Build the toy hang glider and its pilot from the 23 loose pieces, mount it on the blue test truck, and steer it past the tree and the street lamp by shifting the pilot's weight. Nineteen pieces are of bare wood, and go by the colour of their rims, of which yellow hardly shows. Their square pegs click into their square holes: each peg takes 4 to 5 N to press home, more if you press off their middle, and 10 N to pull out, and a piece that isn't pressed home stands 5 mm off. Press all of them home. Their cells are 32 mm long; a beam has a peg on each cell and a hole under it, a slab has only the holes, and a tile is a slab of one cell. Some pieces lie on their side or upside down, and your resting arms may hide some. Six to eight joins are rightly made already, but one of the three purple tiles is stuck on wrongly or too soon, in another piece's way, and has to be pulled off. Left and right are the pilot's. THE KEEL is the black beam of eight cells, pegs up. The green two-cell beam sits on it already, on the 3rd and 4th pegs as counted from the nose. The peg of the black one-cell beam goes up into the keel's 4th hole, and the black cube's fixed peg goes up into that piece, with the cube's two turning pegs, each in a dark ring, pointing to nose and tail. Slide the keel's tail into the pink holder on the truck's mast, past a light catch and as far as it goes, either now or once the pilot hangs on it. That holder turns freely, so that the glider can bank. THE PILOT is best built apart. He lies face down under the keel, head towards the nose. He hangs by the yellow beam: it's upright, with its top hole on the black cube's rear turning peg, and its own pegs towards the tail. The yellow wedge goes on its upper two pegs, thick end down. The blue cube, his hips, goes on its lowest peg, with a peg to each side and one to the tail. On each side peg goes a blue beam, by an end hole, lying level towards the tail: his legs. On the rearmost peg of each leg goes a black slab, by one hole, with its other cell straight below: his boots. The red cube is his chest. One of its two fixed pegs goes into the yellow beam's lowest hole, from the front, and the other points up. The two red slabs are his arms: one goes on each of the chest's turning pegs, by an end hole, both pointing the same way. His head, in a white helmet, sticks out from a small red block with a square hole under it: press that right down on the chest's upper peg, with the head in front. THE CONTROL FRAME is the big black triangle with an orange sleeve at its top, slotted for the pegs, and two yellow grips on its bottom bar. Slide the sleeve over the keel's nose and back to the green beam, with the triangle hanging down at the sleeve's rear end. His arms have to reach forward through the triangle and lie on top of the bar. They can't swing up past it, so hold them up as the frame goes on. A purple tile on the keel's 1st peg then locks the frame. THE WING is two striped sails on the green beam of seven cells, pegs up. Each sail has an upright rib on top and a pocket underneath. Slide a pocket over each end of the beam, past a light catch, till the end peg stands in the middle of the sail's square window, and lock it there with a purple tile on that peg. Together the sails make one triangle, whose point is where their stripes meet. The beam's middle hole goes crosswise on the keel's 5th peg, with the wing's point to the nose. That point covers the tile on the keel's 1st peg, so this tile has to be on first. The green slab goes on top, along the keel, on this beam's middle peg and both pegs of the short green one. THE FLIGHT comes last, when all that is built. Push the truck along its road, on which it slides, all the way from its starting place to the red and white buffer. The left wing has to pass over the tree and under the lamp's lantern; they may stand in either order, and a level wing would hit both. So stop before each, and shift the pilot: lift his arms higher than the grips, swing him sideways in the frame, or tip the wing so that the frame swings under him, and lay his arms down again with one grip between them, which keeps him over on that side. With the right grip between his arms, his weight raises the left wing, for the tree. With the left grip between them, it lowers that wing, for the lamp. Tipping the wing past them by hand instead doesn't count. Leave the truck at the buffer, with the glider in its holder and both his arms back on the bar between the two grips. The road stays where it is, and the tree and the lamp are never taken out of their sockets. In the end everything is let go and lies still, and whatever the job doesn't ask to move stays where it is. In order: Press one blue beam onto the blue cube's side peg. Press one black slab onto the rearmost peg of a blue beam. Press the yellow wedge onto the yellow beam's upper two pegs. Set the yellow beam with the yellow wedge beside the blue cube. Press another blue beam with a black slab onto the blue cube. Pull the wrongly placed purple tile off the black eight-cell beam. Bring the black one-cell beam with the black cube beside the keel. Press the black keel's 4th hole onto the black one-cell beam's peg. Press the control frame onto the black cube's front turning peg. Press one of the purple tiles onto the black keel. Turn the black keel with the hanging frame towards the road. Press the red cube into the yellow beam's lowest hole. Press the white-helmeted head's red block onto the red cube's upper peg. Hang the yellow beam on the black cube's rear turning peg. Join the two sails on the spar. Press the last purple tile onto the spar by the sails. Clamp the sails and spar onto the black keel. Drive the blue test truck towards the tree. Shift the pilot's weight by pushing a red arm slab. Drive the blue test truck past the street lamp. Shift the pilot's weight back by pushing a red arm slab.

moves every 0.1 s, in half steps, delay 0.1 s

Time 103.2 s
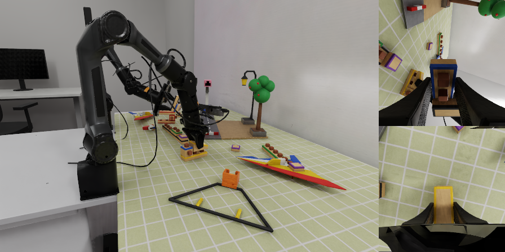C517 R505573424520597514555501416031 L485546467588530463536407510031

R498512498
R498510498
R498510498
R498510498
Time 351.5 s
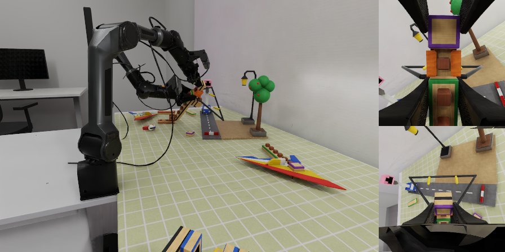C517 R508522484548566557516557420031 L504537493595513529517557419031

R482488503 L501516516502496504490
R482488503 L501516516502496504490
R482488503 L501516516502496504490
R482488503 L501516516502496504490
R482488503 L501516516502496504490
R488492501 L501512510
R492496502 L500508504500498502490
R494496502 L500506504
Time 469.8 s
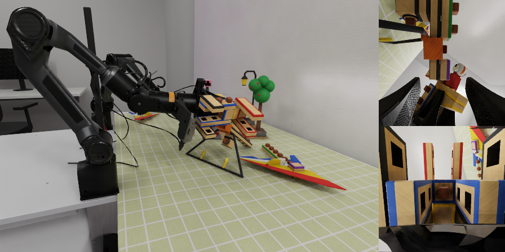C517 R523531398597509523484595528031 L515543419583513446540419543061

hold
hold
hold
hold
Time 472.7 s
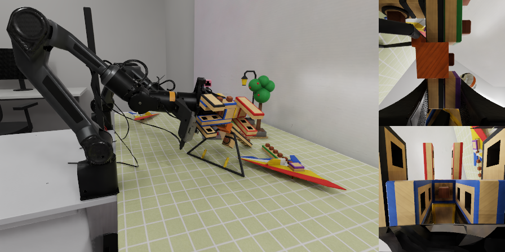C517 R523531398597510523484595527031 L526545412584513447539417541031

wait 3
L498470502502500498490
L498440502504500496490
L484428509521504483490
L471418517534510470490
L459422522544514456490
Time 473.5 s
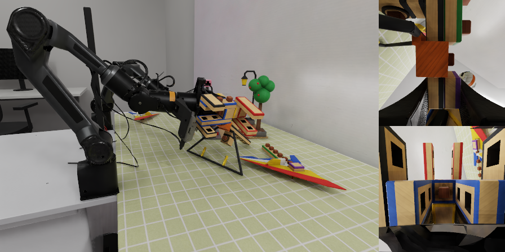C517 R523531398597510523484595527031 L525543413583517447540415535031

L455440524551516453490
L453454524553516449490
L451458523553518449490
L449456523551520447490
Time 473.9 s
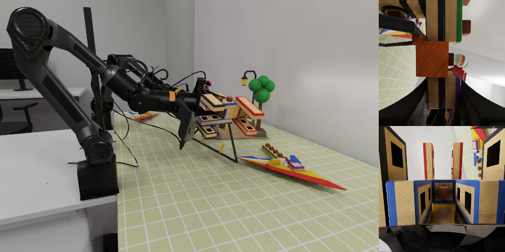C517 R523531398597510523484595527031 L518538416580517443525403507031

L449454523549522444490
L449456521547522444490
L447460521547524444490
L445464521547524444490
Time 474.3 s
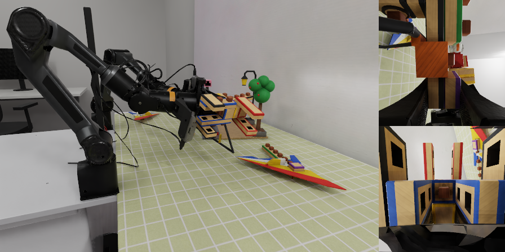C517 R523531398597510523484595527031 L510537421577516438502403477031

L443468521547526444490
L441470519545528444490
L441474519545530444490
L439478519543532444490
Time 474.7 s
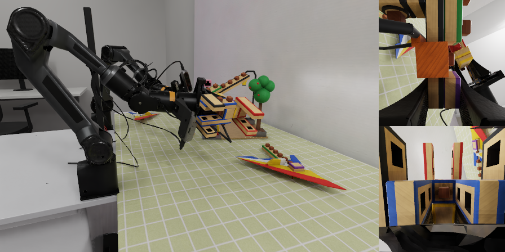C517 R523531398597510523484595527031 L502536425571516431475415454031

L437482519543532444490
L435486519541534444490
L435490517539534444490
L433496519539536446490
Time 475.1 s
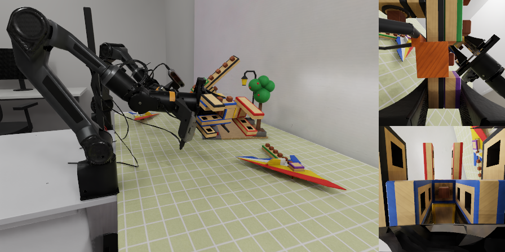C517 R523531398597510523484595527031 L494538429563518424448438442031

L431500518537538448490
L429506520537540448490
L427510520535542450490
L425516522533546452490
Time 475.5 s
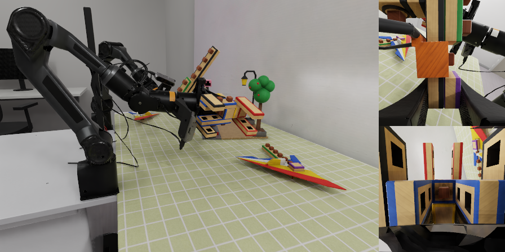C517 R523531398597510523484595527031 L485542434552523417424467444031

L425520522532546454490
L423528522530548456490
L423532522528550457490
L441518513516536471490
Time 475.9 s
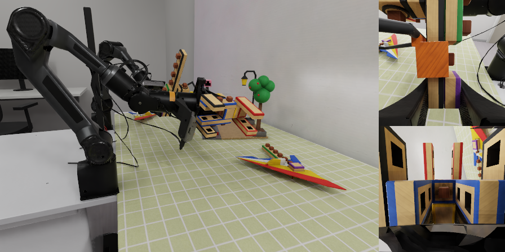C517 R523531398597510523484595527031 L474548439537530412408497461031

L462502504505522484490
L478490497496510494490
L486486495494506498490
L488486495494504498490
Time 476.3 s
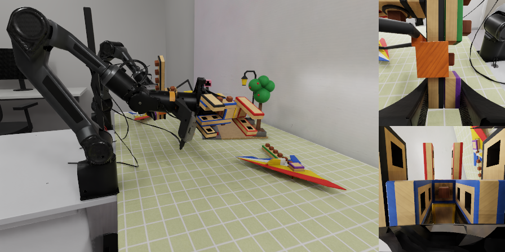C517 R523531398597510523484595527031 L470551440529533410404508471031

L488486495494504500490
L488486495494504500490
L488486495494504500490
L490486495494504498490
L490486495492504498490
L490484495492504498490
L490486495492504500490
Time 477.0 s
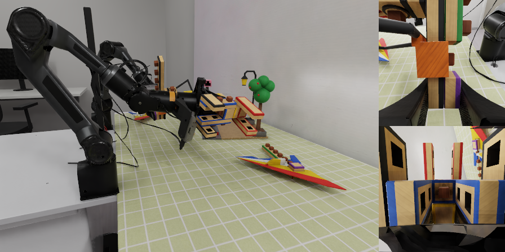C517 R523531398597510523484595527031 L470551440529534410404508472031

L490486495494502500490
L490486495494502500490
L490488495494504500490
L490488495494504500490
L490488495494502500490
L490486495494502500490
L490486495494502500490
L490486493494502500490
L490486493494502500490
L490488495494502500490
L490486495494502500490
L490486495494502500490
L490486495494502500490
L474504503500516492490
L455520512507528484490
L447532515511536483490
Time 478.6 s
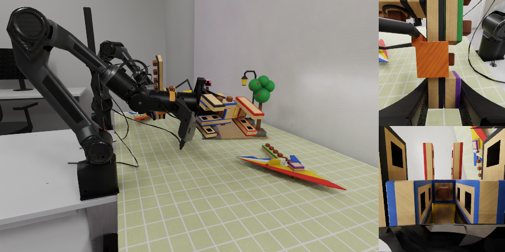C517 R523531398597510523484595527031 L469551441527533410404510475031

L447538515511536485490
R488494507492494500490 L461528510506524492490
R475488517484490501490 L476514505502514498490
R465484520476486503490 L486504499498506502490
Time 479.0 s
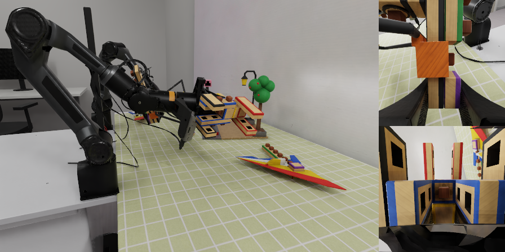C517 R522530399596510524484596525031 L463556444516538409402520492031

R461484522474484503490 L490500497
R459486518476482503490 L490498497
R459488520476482503490 L490498497
R459488520474482503490 L490500497
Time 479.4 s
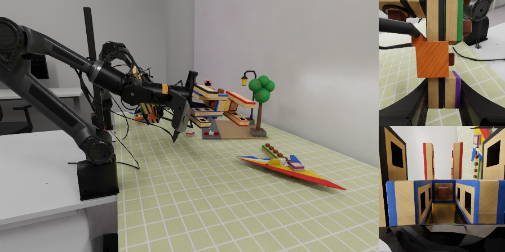C517 R516527402594515532481598509031 L462556444515538409402521493031

R459486520472480503490 L490500497
R455486522472478503490 L490500497
R453486522472478503490 L490500497
R449484525466472502490 L490500497
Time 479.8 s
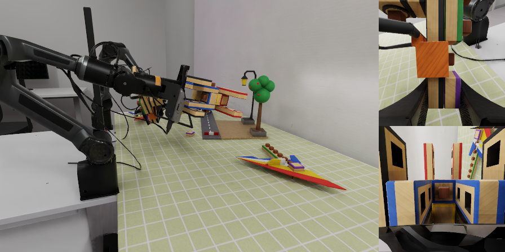C517 R509525405589521540480598492031 L462556444515538409402521493031

R445482527462470502490 L492500498
R438480529456464502490 L496498498
R432480531454458502490
R432482531452454504490
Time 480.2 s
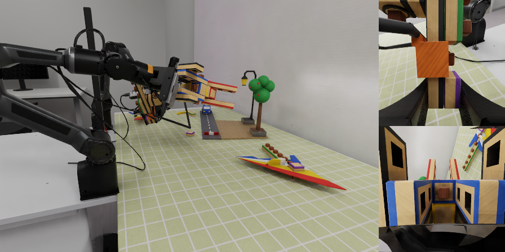C517 R500521410581531549484593467031 L461556444513537408402519494032

R430484532454452506490
R430484532456450508490
R434484529458452508490
R436484529460450508490
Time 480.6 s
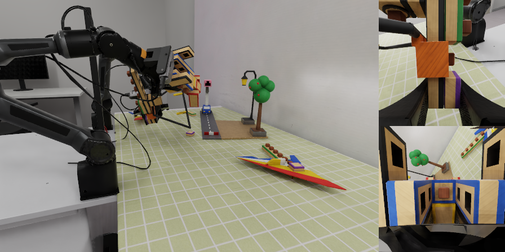C517 R489517414567546558496580441031 L461556444513537408402519494032

R438490531461450510490
R445496527463452510490
R449498525467454512490
R461506524471462511490
